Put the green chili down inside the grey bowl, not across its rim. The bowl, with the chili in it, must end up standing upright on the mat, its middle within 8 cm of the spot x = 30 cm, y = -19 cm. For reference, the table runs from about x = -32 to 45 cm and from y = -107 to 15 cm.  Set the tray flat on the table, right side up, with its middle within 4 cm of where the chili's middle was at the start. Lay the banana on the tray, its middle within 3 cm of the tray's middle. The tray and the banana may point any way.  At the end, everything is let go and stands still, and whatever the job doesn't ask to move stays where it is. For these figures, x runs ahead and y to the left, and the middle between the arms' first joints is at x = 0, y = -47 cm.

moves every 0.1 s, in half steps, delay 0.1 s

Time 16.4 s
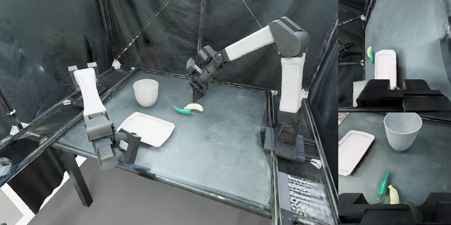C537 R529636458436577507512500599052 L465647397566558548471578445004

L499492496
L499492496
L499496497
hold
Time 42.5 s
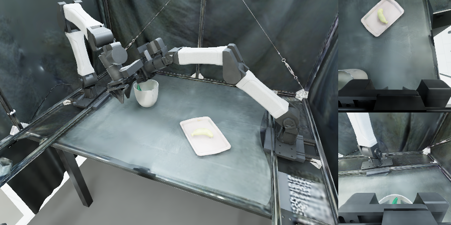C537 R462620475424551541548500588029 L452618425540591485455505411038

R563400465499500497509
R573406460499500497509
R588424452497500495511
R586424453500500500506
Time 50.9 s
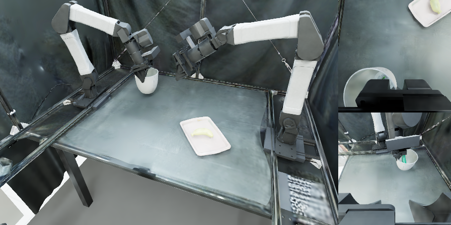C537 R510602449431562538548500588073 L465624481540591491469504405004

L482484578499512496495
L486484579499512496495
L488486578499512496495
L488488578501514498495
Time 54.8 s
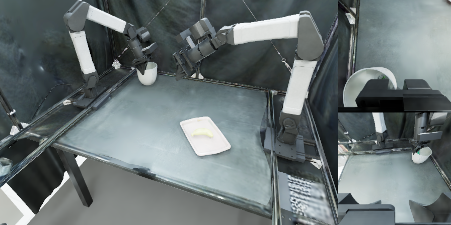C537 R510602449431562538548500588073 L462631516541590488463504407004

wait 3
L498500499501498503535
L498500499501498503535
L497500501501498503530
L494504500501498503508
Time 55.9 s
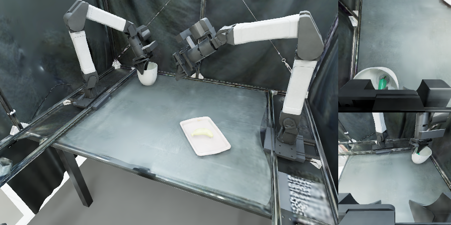C537 R510602449431562538548500588073 L463627517542590488464505407040

L458380479499498502523
L432384462498498506523
L418416454495498509524
L418442454495500511509
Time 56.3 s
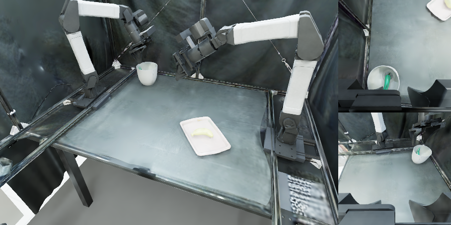C537 R510602449431562538548500588073 L460607515545589491464509407067

L437474466494500513506
L458492479495500511500
L476498490496498507500
L483498495
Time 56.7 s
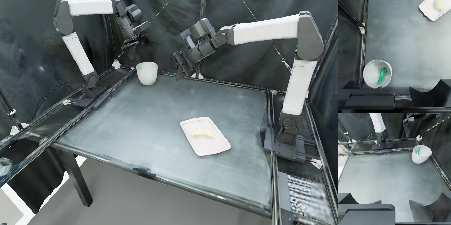C537 R510602449431562538548500588073 L454604510541590488464504407073

L488496498
L490496499
L492496500
L494496500
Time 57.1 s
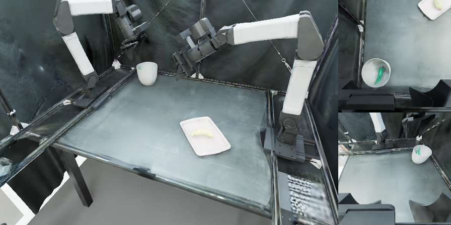C537 R510602449431562538548500588073 L453604510540591487464503407073

L496496501
L498496499
hold
hold
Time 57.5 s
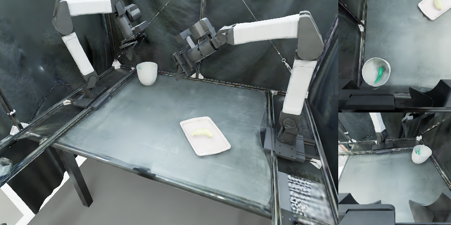C537 R510602449431562538548500588073 L452604510541590488465504407073

hold
hold
hold
hold
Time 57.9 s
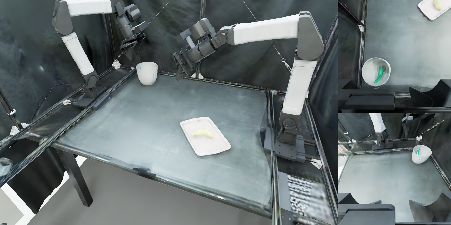C537 R510602449431562538548500588073 L452603510541590488465504407073

hold
hold
hold
hold
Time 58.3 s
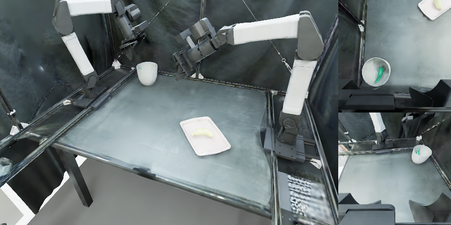C537 R510602449431562538548500588073 L452603510541590488465504407073

hold
hold
hold
hold
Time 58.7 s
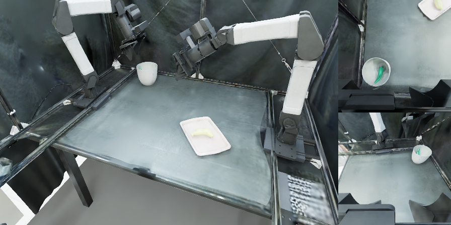C537 R510602449431562538548500588073 L452603510541590488465504407073

done
